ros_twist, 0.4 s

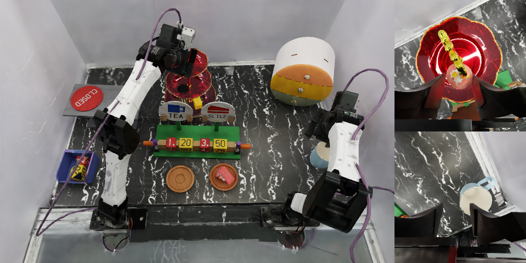R 242 -423 139, 40 -26 -88, -54 -84 0, 59. L 497 63 242, 66 -32 -69, -43 -90 0, 53. Camera -189 3 940, 51 1 -86, -1 -100 -2

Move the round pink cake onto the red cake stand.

right_twist: {linear: {x: 0.000, y: 0.000, z: 0.000}, angular: {x: 0.00, y: 0.00, z: 0.00}}
right_gripper: {position: 0.060}
left_twist: {linear: {x: -0.002, y: -0.001, z: -0.001}, angular: {x: 0.00, y: 0.00, z: 0.00}}
left_gripper: {position: 0.066}
